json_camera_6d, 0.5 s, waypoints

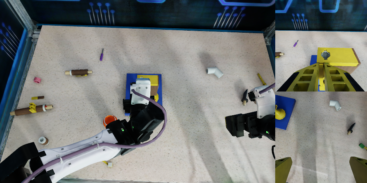R 319 73 629, -13 -15 98, 97 -20 10, 91. L 6 -12 720, 0 -73 69, 100 0 1, 6. Camera 826, 1 -43 -90
{"right": {"position": [0.319, 0.073, 0.629], "rotation": [-0.185, -0.967, -0.177, 0.974, -0.204, 0.098], "gripper": 0.091}, "left": {"position": [0.006, -0.012, 0.720], "rotation": [0.006, -0.687, -0.726, 1.000, 0.003, 0.006], "gripper": 0.006}}

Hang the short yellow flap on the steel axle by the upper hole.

{"right": {"position": [0.319, 0.073, 0.629], "rotation": [-0.185, -0.966, -0.179, 0.974, -0.204, 0.098], "gripper": 0.091}, "left": {"position": [0.006, -0.008, 0.728], "rotation": [0.014, -0.694, -0.720, 1.000, 0.015, 0.005], "gripper": 0.000}}
